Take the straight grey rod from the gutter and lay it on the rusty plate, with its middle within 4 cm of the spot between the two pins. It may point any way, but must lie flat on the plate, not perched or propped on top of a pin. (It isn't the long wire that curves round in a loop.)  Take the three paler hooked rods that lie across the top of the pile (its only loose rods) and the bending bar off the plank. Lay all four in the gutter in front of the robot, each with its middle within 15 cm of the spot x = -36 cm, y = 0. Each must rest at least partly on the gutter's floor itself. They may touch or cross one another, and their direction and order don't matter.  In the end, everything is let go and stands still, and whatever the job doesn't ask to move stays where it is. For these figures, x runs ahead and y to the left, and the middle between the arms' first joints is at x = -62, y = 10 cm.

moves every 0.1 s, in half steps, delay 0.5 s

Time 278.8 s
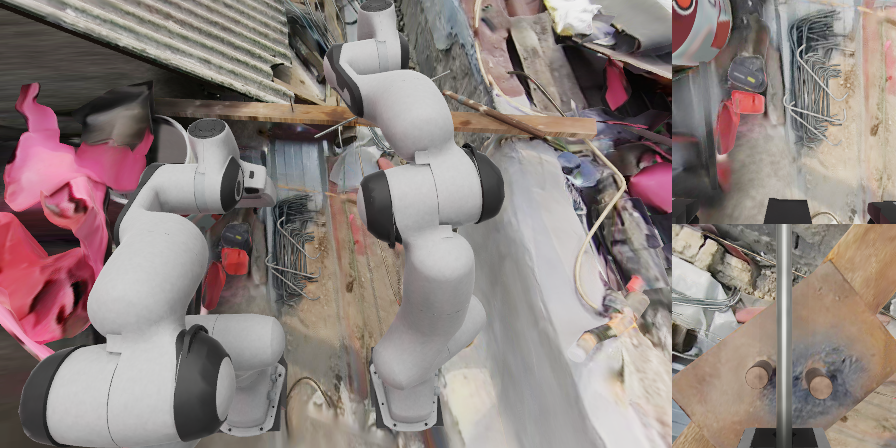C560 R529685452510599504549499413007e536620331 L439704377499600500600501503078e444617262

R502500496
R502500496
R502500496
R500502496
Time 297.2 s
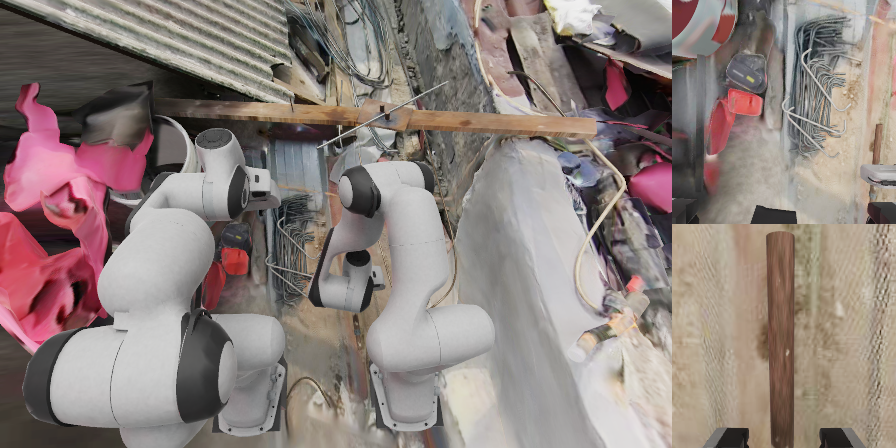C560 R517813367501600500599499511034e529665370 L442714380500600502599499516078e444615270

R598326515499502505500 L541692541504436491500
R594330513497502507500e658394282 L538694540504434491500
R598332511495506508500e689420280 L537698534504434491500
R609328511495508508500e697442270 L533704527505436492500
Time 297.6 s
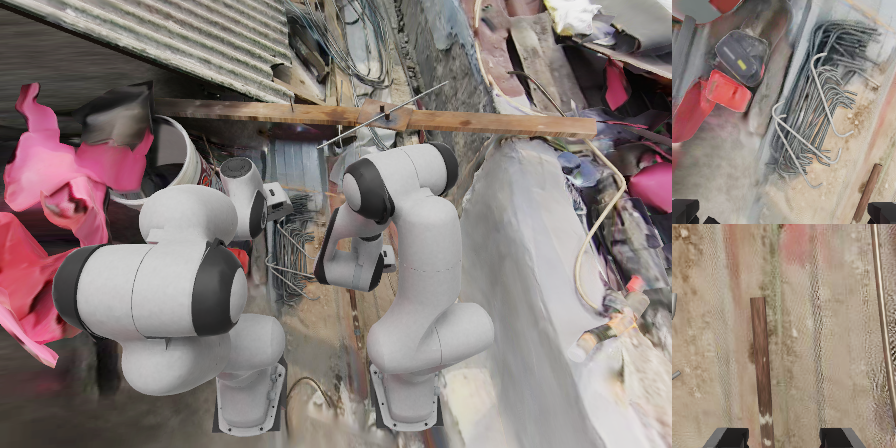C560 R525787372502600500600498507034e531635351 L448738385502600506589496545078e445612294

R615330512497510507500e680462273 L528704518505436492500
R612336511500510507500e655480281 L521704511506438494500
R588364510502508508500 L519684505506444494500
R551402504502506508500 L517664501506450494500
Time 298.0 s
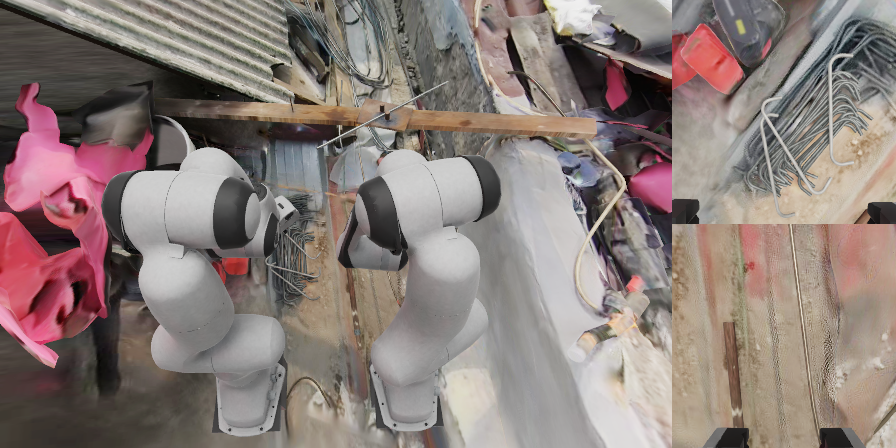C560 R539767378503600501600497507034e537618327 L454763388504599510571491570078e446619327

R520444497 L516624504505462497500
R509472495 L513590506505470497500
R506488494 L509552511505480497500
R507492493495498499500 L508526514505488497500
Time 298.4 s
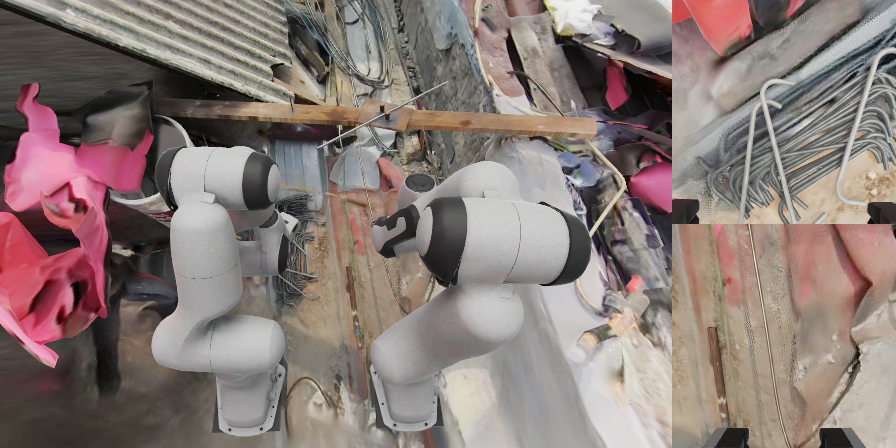C560 R554748382502600500600498504034e556612306 L457789388503599512546487588078e448639354

R509492495 L506510513503492498500
R507492496 L503502510503494498500
R506490499 L504502507503494498500
R504490500 L503502505502494499500
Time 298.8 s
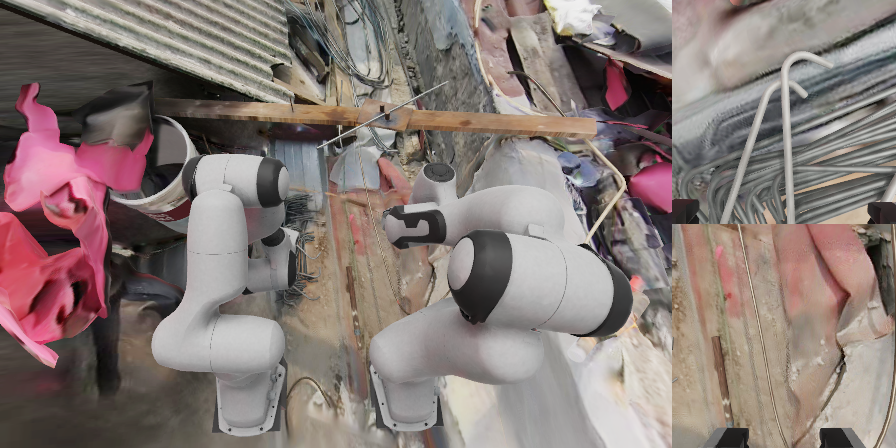C560 R557740382499600502600501501034e563613293 L458807387502599514530486594078e449658367

R503492501 L502502503
R502494499 L501502502
hold
hold
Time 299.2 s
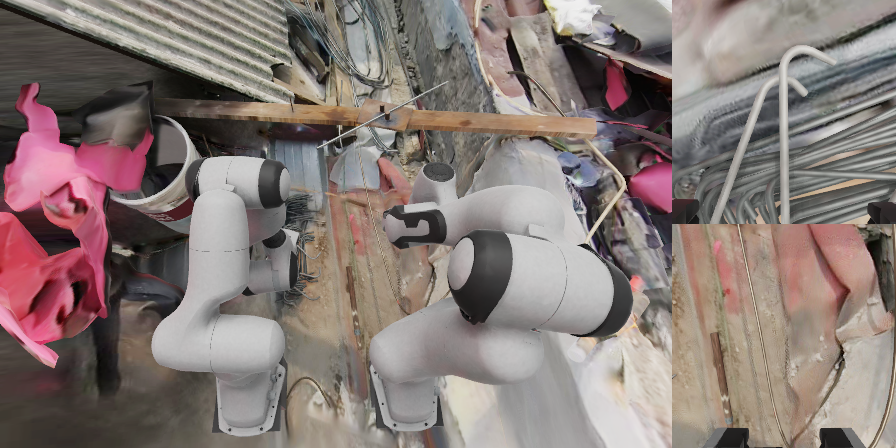C560 R558740382500600500600500502034e564613293 L459809388502599515528485595078e449661369

hold
hold
hold
hold
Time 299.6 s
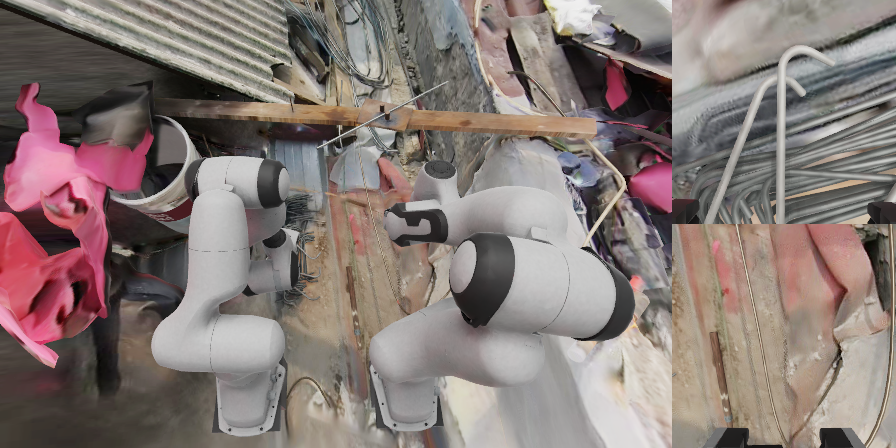C560 R558739382500600500600500501034e564613292 L459809388503599515525485595078e449661369

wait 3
L499520503500500500460
L500542504500500500460
L500566507500500500460
L499582510501502502480
L497578511
L497568511
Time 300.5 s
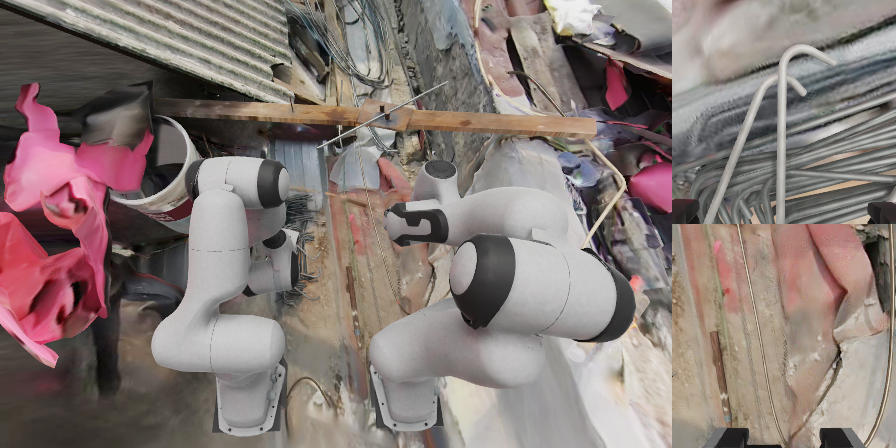C560 R558738382500600500600500502034e564613291 L459810388503599515525485596071e449662369

L495548510
L492530510
L492518510501506502500
L491512508501506502500
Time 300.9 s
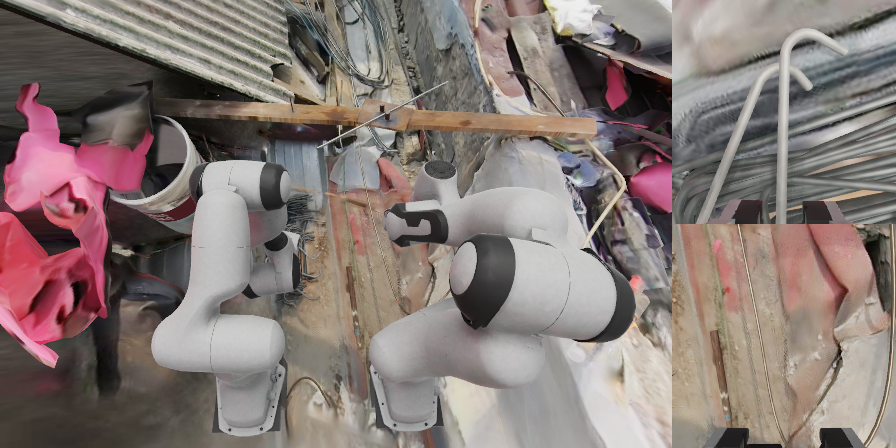C560 R558738381500600500600500502034e564613291 L460816389503599515524485596020e449668371

L493508507501506502500
L491506505501506502500
L492504502501506502500
L492504502501506502500
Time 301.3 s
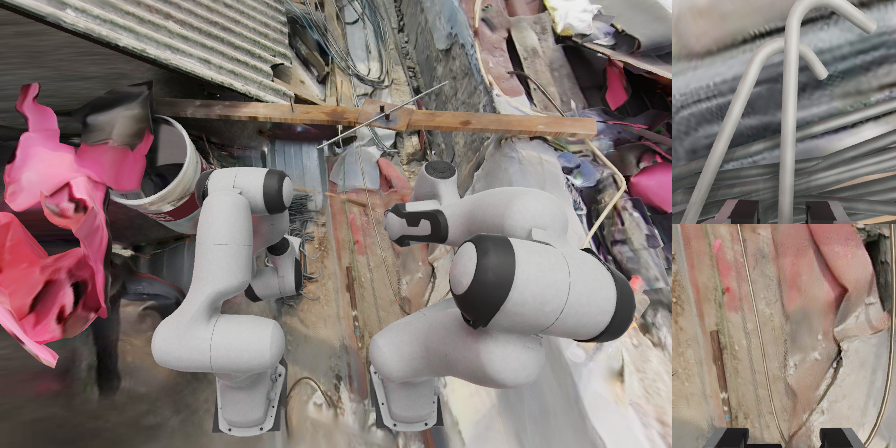C560 R558738381500600500600500502034e564613291 L460823389503599515523485596021e449675373

L491504501501506502500
L492504502501506502500
L494502501501506502500e509500499
L494502501
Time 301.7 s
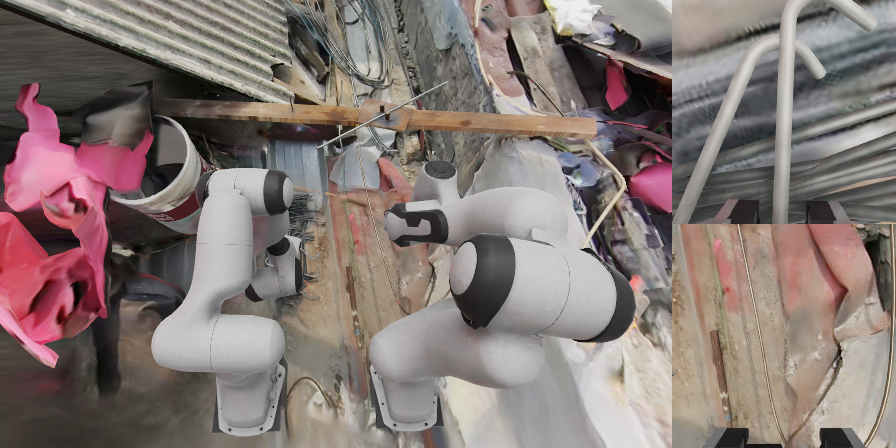C560 R558738381500600500600500502034e564613291 L460824390503599515523484596021e449676374

L494502501499502503479
L492504502499498503479
L495502508501498502492
L496502509500498500493
L496502509500498500493
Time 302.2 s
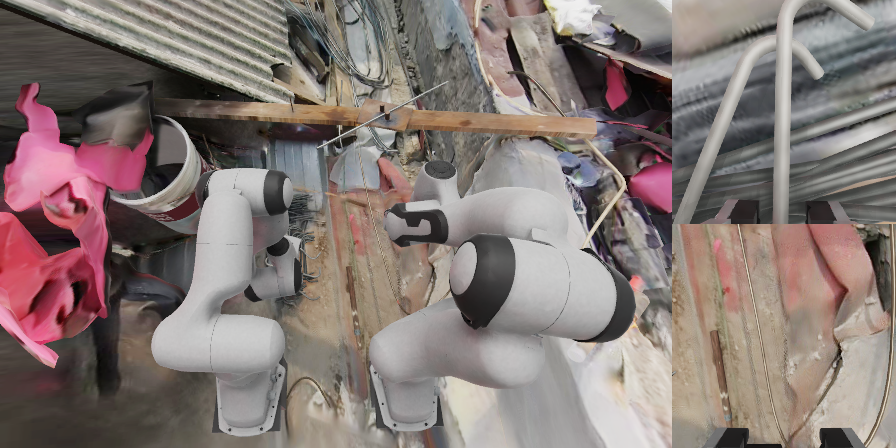C560 R558738381500600500600500502034e564613291 L460824390503599516525484595021e449677374

L496502509500496500493
L496502509
L496502509
L496502509
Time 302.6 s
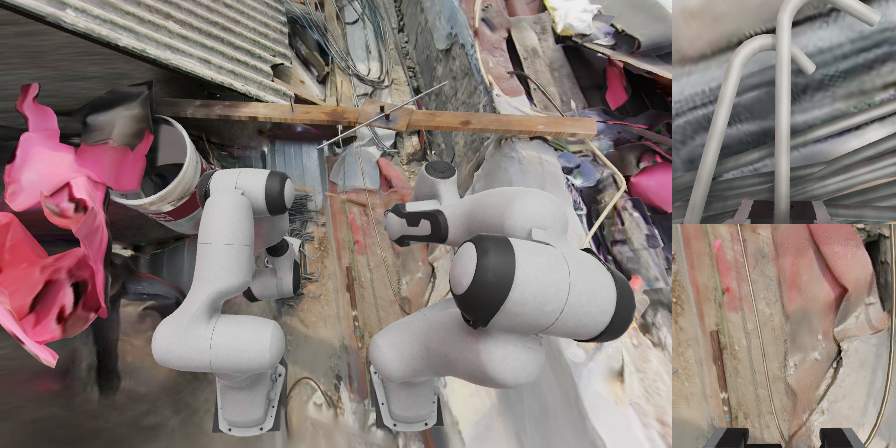C560 R558738381500600500600500502034e564613291 L459824389503599515527484595007e449677374

L496502509
L496502509
L496502509
L496502509
L496502509
L496502509
L496502509
L496502509
L496502509
L496502509
L497480507
L497460502
L499410494
L501362483
L532356457499522503493
L564366435499548505493
L601410413497576511493
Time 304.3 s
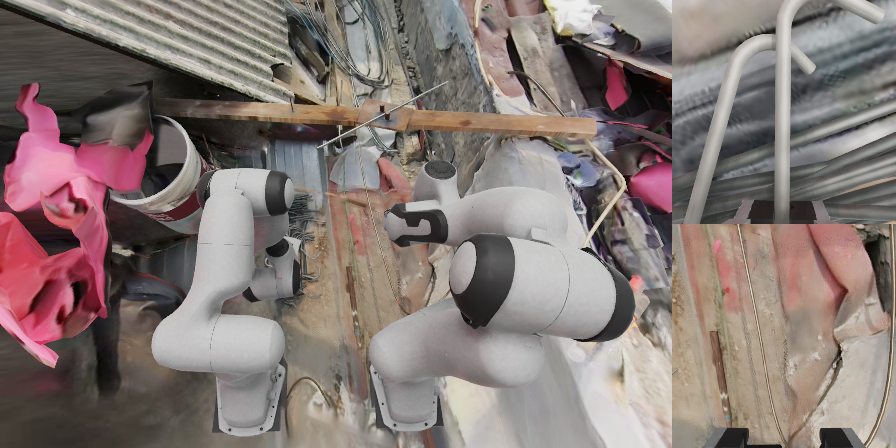C560 R558739382500600500600500502034e564613291 L459824389503599516527484595007e449676373

L626450402498594513493
L633478400500602516493
L631494404503606517493
L621500414503604517493
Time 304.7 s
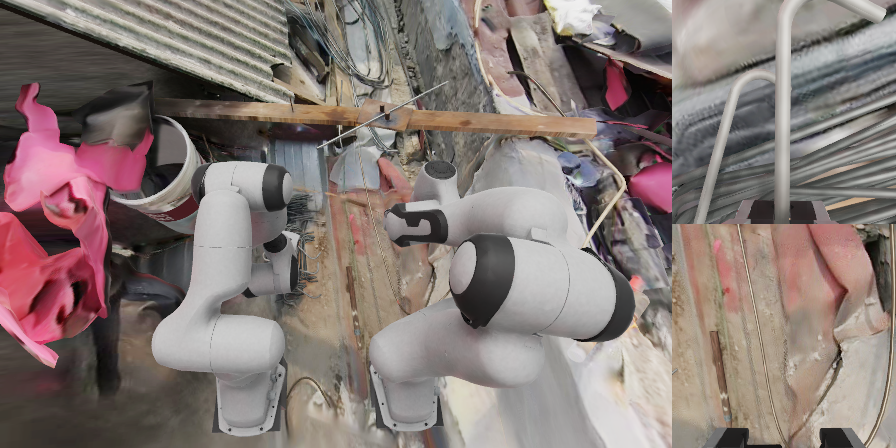C560 R558739382500600500600500502034e564613291 L459813390502598518531482593007e452667370

L612506422505602516493
L588518437505592516493
L569528451506584513493
L549552465503558510493
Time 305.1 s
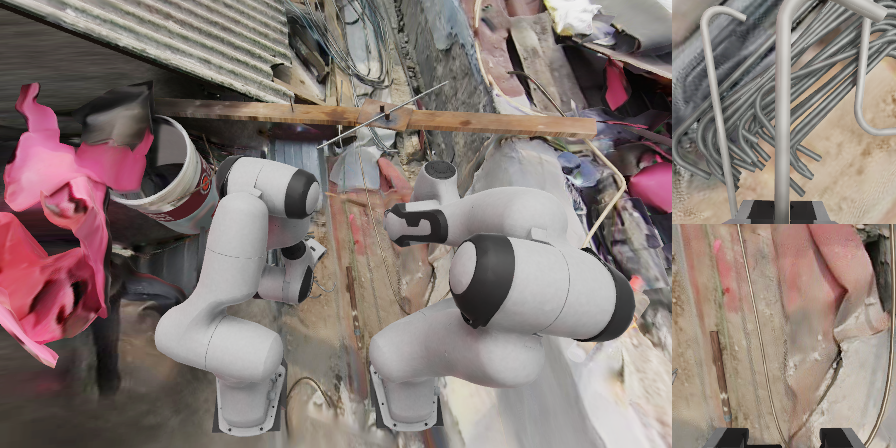C560 R558739382500600500600500502034e564613291 L478807378505599516570485570007e468659364

L535572476501534506493
L520590488502516503493
L510600494501508502493
L503598498
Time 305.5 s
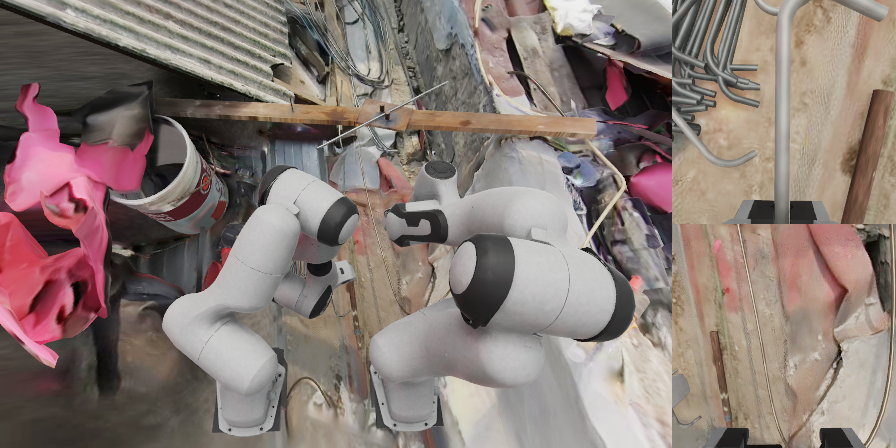C560 R558739382500600500600500502034e564613291 L495808366506599516596490527007e488661354

L502590499
L504570500
L507550500
L507528500
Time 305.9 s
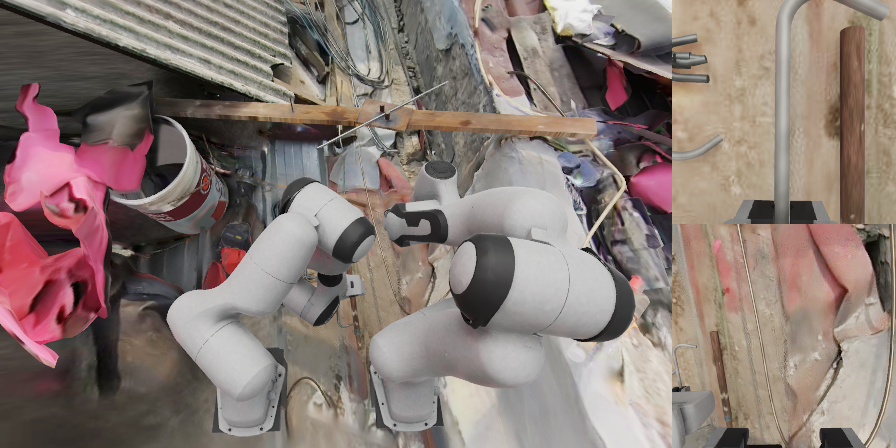C560 R558739382500600500600500502034e564613291 L501817362505599515599493509007e496669351

L507512500
L506500499
L505496497
L507494496
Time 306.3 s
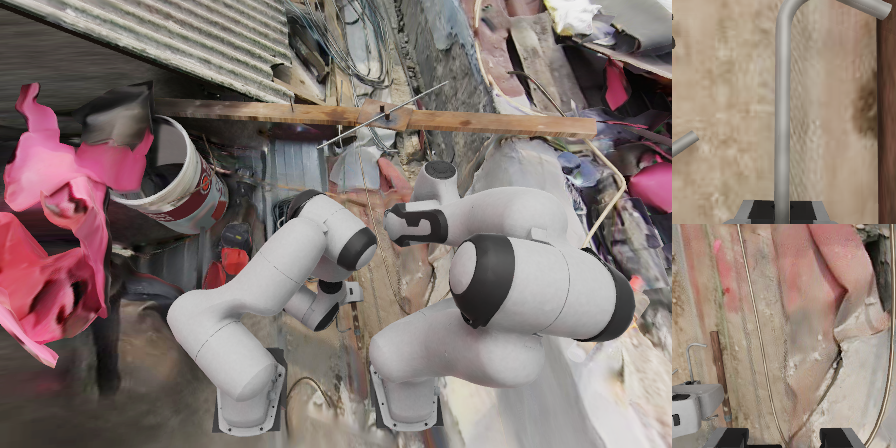C560 R558739382500600500600500502034e564613291 L501830362505599515599494508007e498682353

L504494495
L504494495
L504494495
L502494496
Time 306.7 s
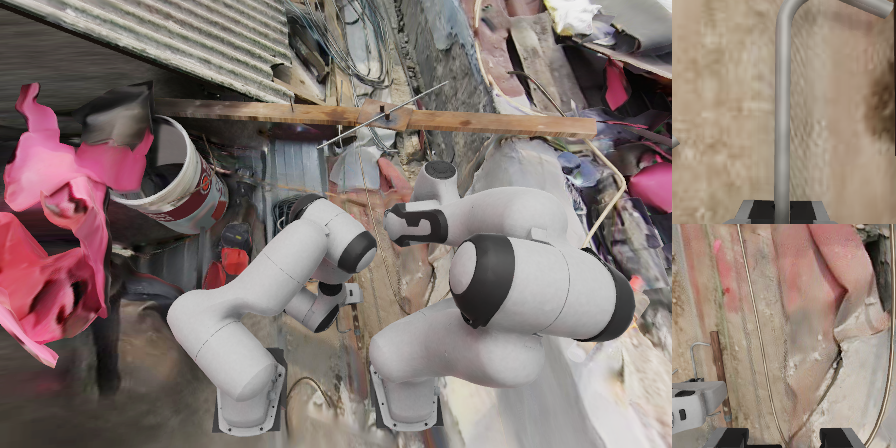C560 R558739382500600500600500502034e564613291 L501833363505599516599494508007e499686353

L501494497
L501494497
L499494498
L499494498
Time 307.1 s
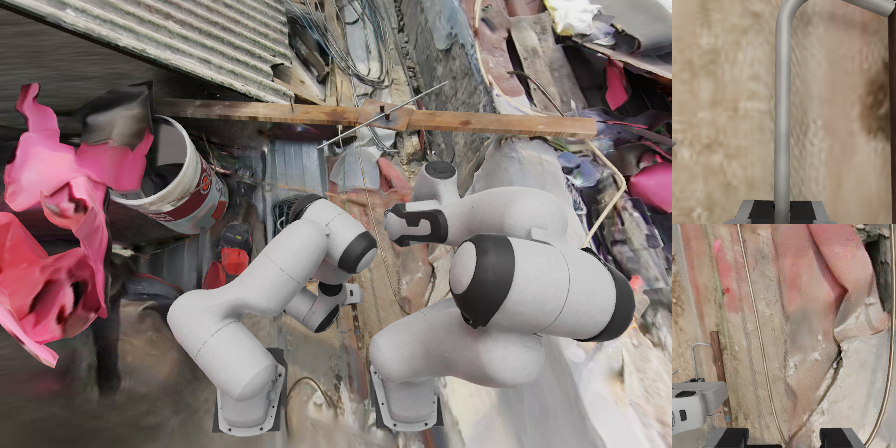C560 R558739382500600500600500502034e564613291 L501833363505599516600493507006e499686353

L499494498
L499496498
hold
hold
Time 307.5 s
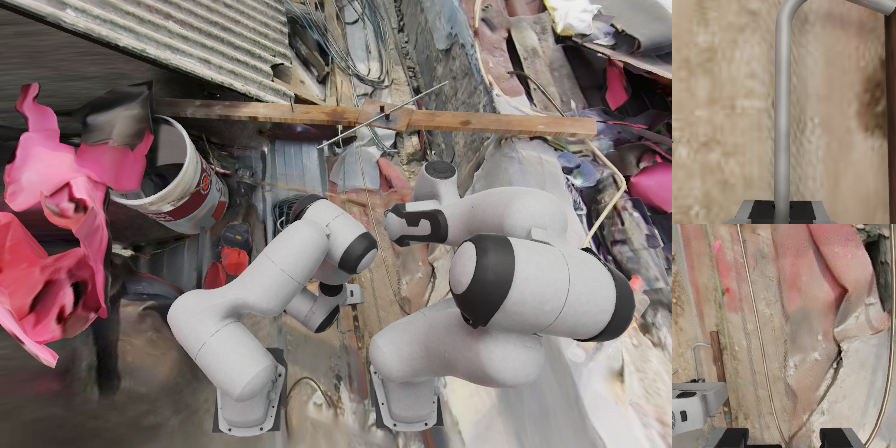C560 R558739382500600500600500502034e564613291 L502833362505599516600493507006e499686353

hold
hold
hold
L500500500500498500514
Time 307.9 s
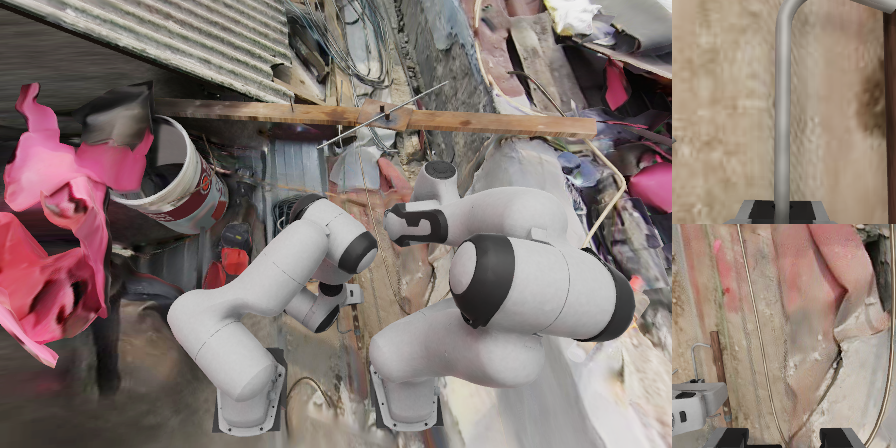C560 R558739382500600500600500502034e564613291 L501832362505599516600493507006e499686353

L500500500500498500512
L500498500500498500512
hold
L500478500
L498460501
L489416505
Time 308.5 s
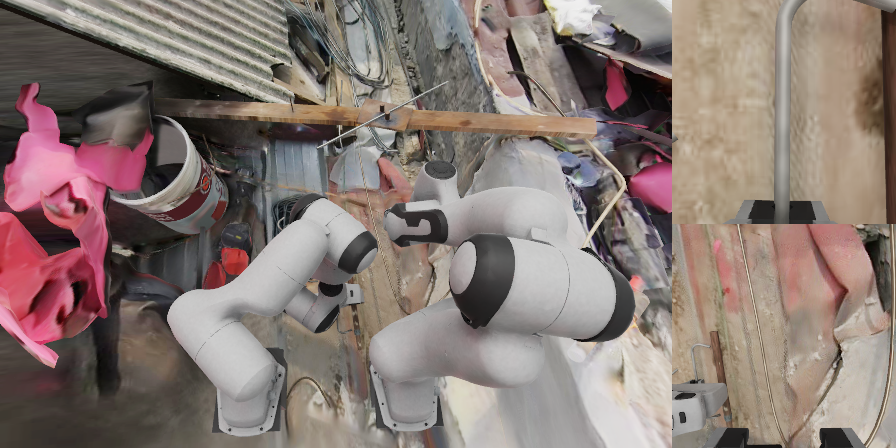C560 R558739382500600500600500502034e564613291 L502832362505599516600493507013e499685353

L478378506
L445378517496472498500
L413390527495446496500
L375428537491422494500
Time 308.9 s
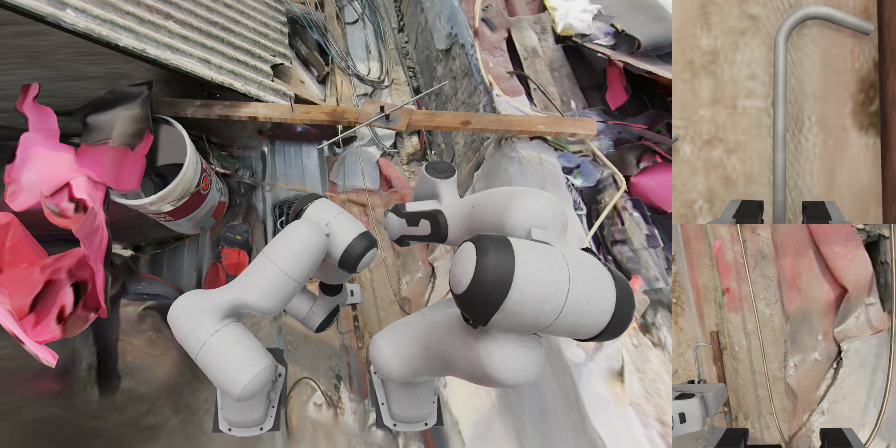C560 R558739382500600500600500502034e564613291 L502831362506599516600493507018e499683353

L350462542490408492500
L345488545489404490500
L348500546491404489500
L373504542494416490500
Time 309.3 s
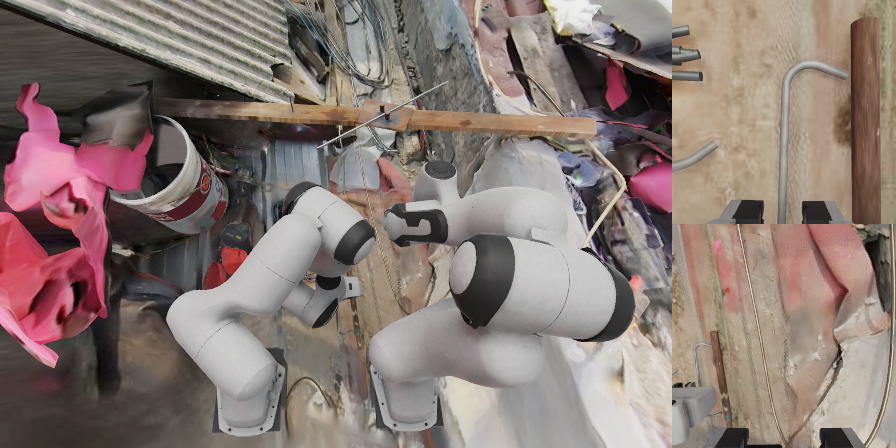C560 R558739382500600500600500502034e564613291 L499818364506598517599492513018e494672353

L398504536495426489500
L434504526497446490500
L460504519498460492500
L487504513497476495500
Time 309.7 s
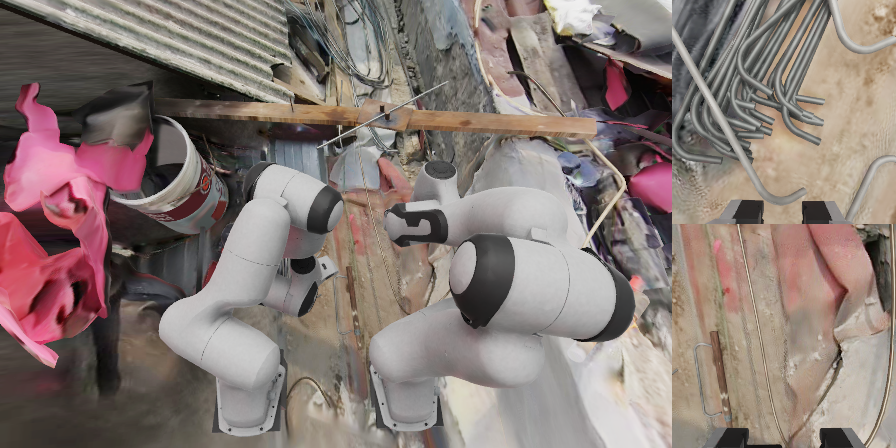C560 R558739382500600500600500502034e564613291 L477811371502599515584490553018e475664362

L502506508497486495500
L510506505498492497500
L512506504496496498500e511500498
L508506505
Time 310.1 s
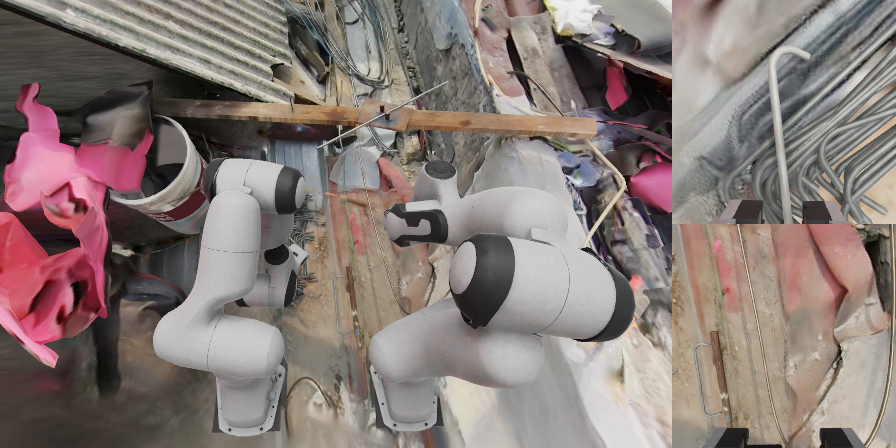C560 R558739382500600500600500502034e564613291 L459811376500599515560488579018e457664369

L506506506
L504506507
L500504507
L498504504
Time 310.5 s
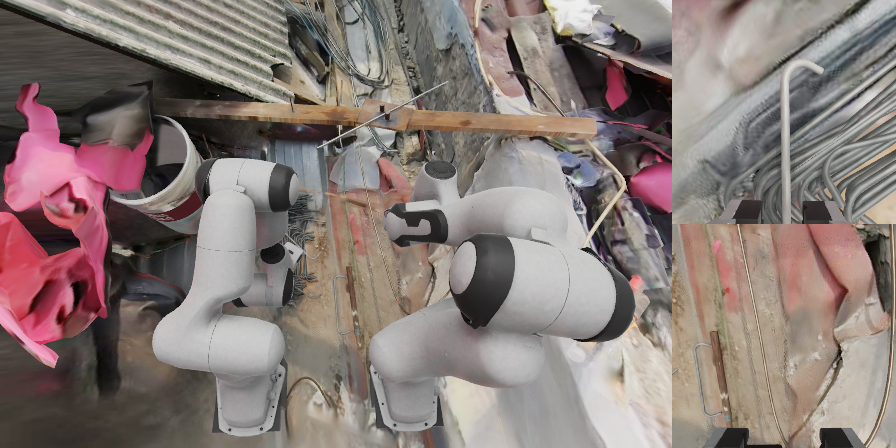C560 R558739382500600500600500502034e564613291 L457811377500599515554487583018e454664369

L497502502
hold
hold
hold
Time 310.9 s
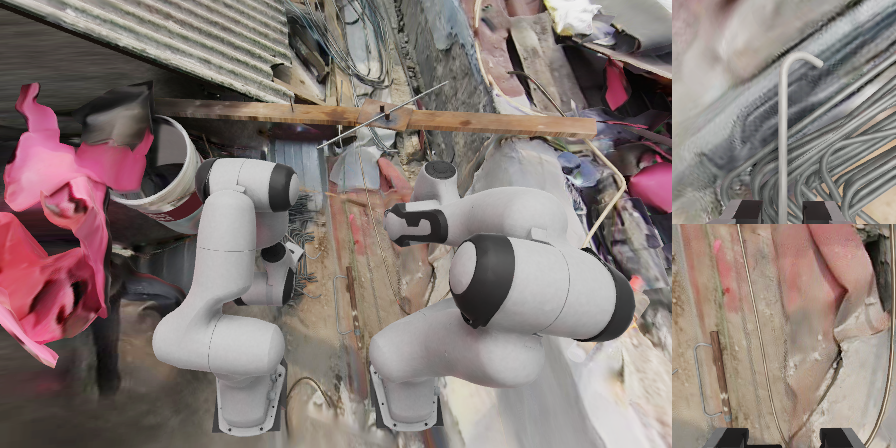C560 R558739382500600500600500502034e564613291 L458811377502599513553488584018e454663369

hold
hold
L491520505
L484540512502498499500
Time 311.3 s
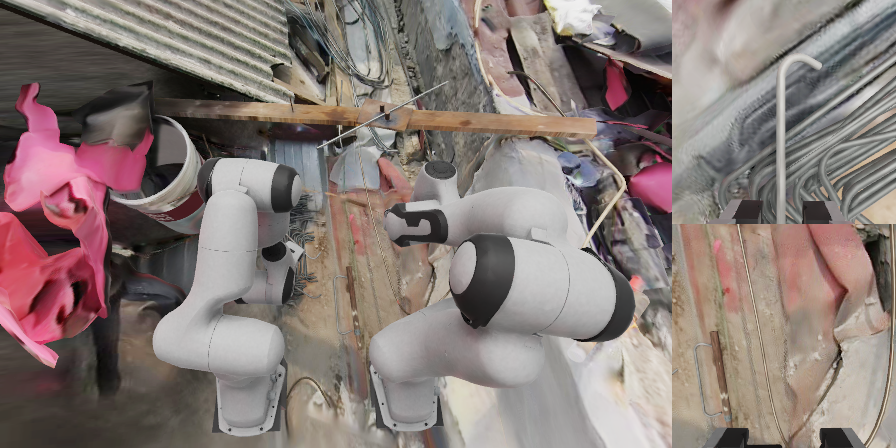C560 R558739382500600500600500502034e564613291 L458811377501599513553488584018e455664369

L480564517
L480586517
L486586511
L491578508
L496560505
L499542505
L499530503
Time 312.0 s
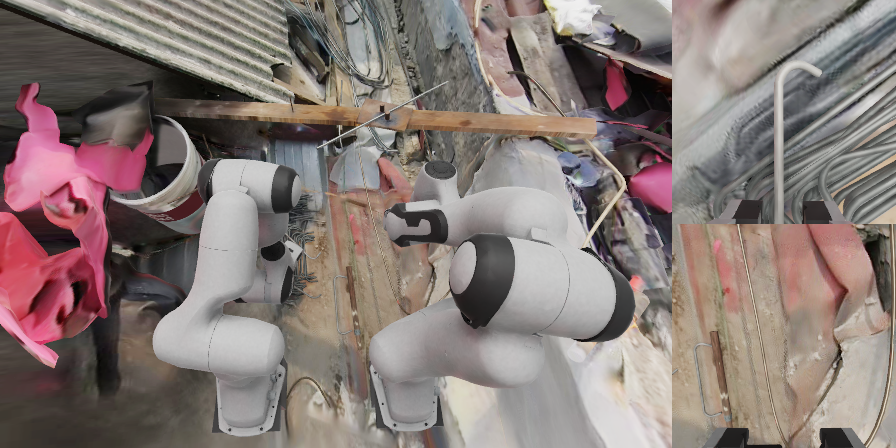C560 R558739382500600500600500502034e564613291 L456814379500599513553488584018e454666370

L499524503
L498520501
L497516499
L497514499
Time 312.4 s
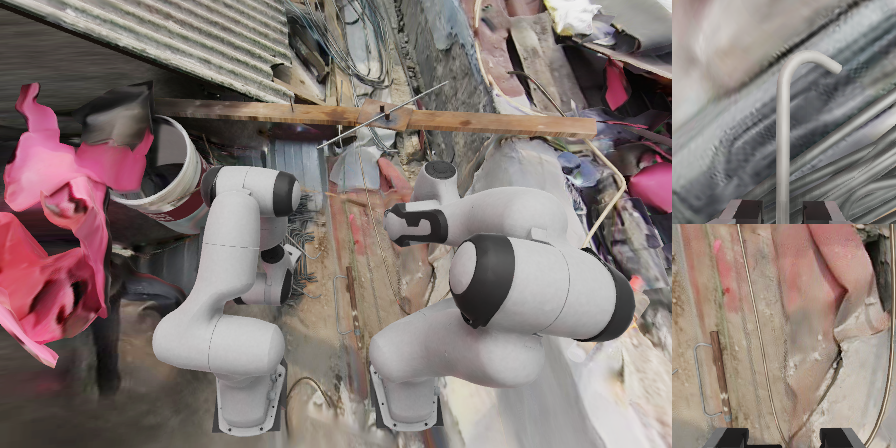C560 R558739382500600500600500502034e564613291 L455823380500599512552489585018e453674373

L499514498
L499512498
L499510498
L502506499
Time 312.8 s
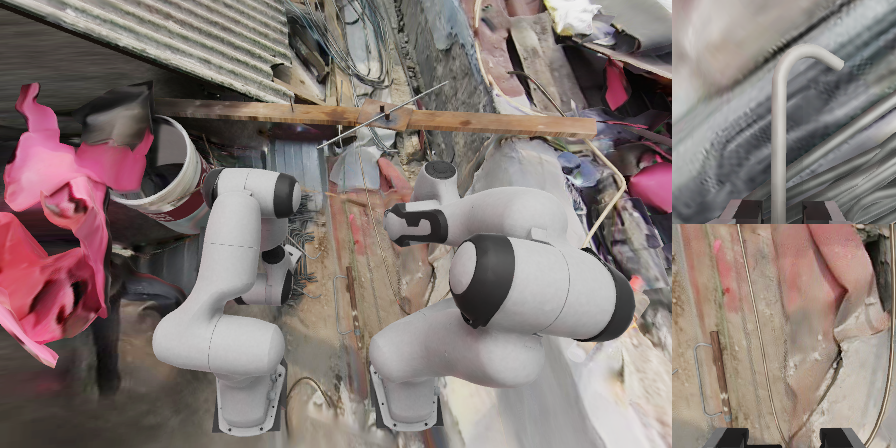C560 R558739382500600500600500502034e564613291 L455824381500599512552489585018e453676373

hold
L502504499497500499482
L502504499497500499482
L501504497497500499493
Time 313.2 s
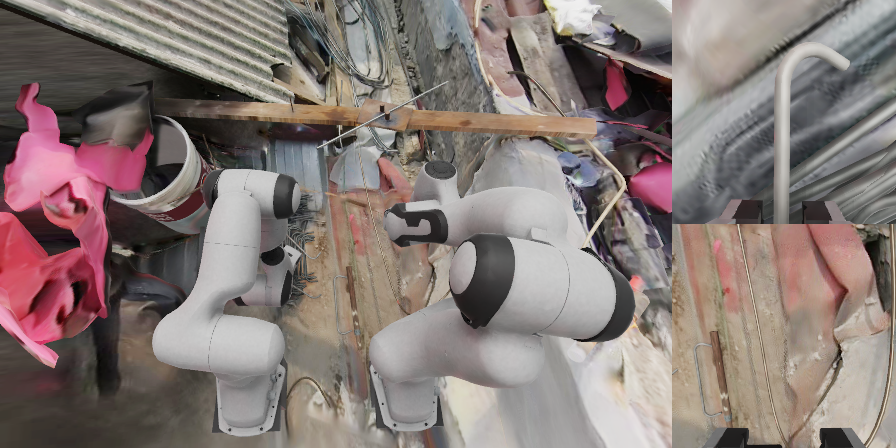C560 R558739382500600500600500502034e564613291 L455825381501599513552488585018e453678373

L501504497497500499493
L501504497497500499493
L501504497
L501504497
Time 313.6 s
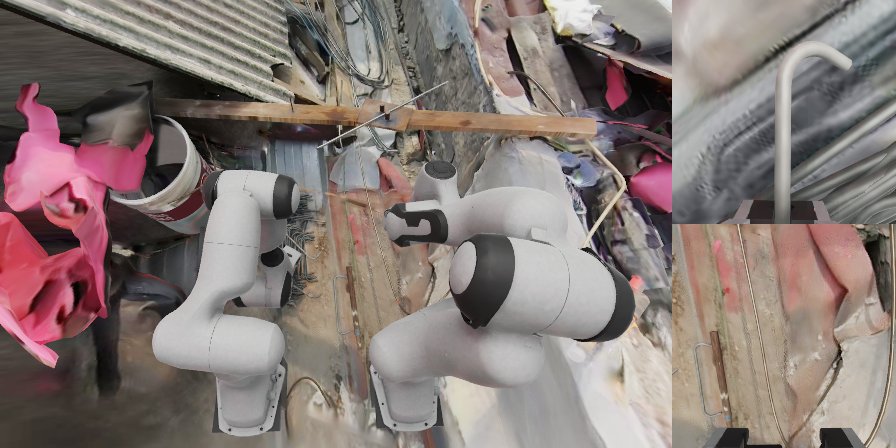C560 R558739382500600500600500502034e564613291 L455826381501599515552487585007e452679374

L501504497
L501504497
L501504497
L501504497
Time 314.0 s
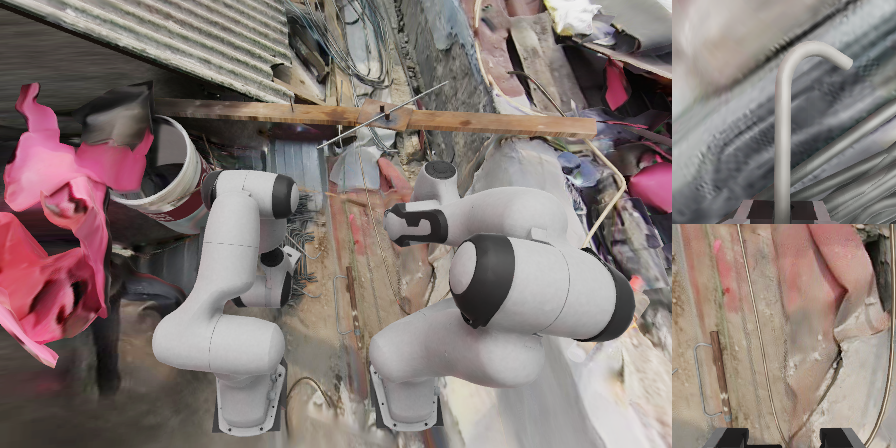C560 R558739382500600500600500502034e564613291 L455826381501599514551487585007e452679374

L501504497
L501504497
L501504497
L501504497
L501504497
L501504497
L501504497
L500482496
L500462493
L502412485
L503362477
L537350465498526504493
L569352456499550505493
L610388442499576510493
L642424433498594513493
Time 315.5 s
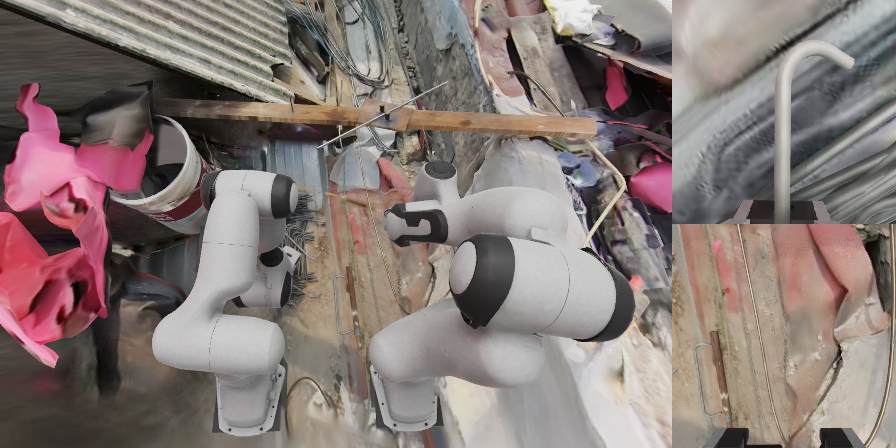C560 R558739382500600500600500502034e564613291 L455825381502599514551487585007e451677373

L650452432499600514493
L646470437502600515493
L612486453504592514493
L583496468504582514493
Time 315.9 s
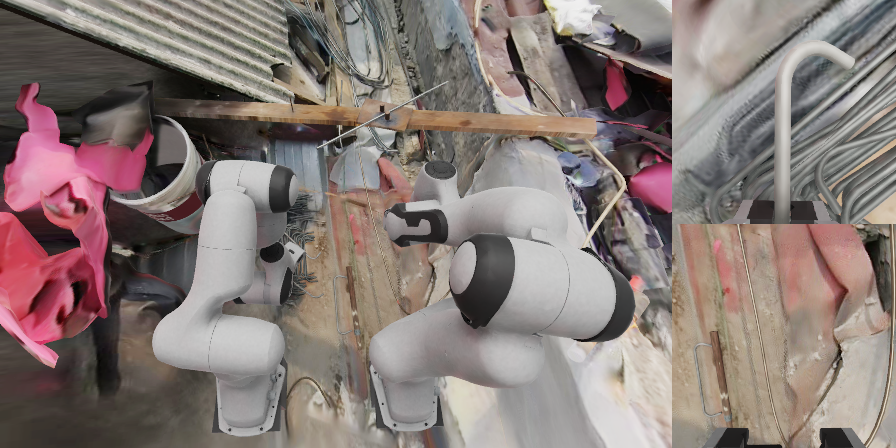C560 R558739382500600500600500502034e564613291 L460812378503599514562487577007e455666369

L554522486505556511493
L537546496504532507493
L520572502503516505493
L507590503502508503493
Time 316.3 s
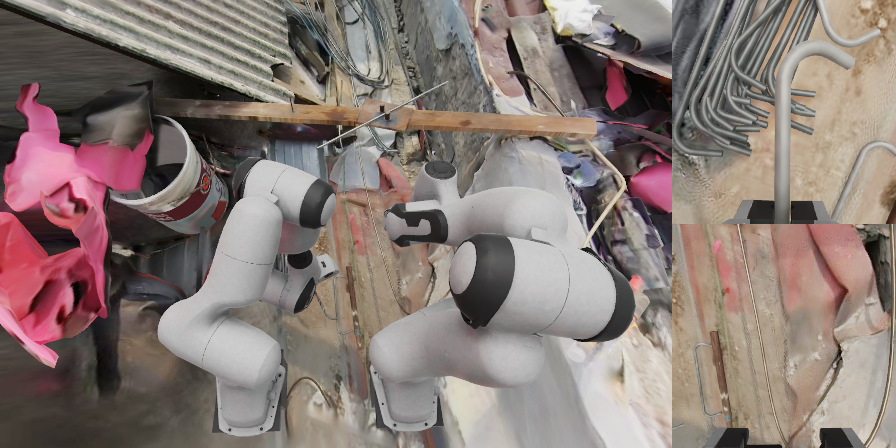C560 R558739382500600500600500502034e564613291 L483808368506599512592490538007e476660361

L500590507504504502493
L499582510505502501493
L500560512507502500493
L503542512507502500493
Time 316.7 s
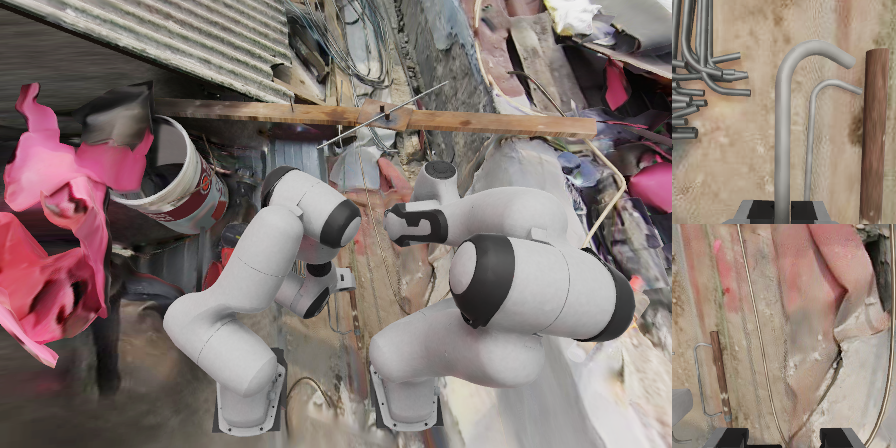C560 R558739382500600500600500502034e564613291 L494811364505599511599493511007e488663355

L503518512507502500493
L503502512507502500493
L503492512507502500493
L503486512507502500493
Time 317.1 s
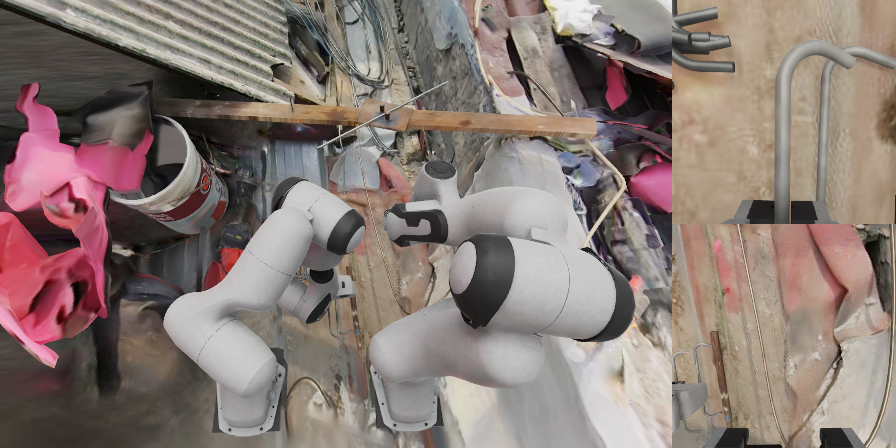C560 R558739382500600500600500502034e564613291 L494824363504600509599495510007e491675357

L502486511505502501493
L502486511505502501493
L502486508
L503486505
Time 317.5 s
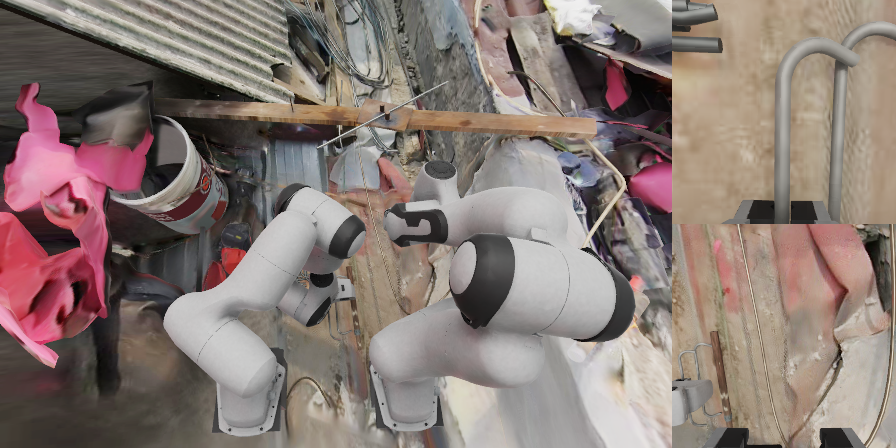C560 R558739382500600500600500502034e564613291 L494830363504599509599495510007e492681358

L503488501
L502490499
L499490498
L496492498
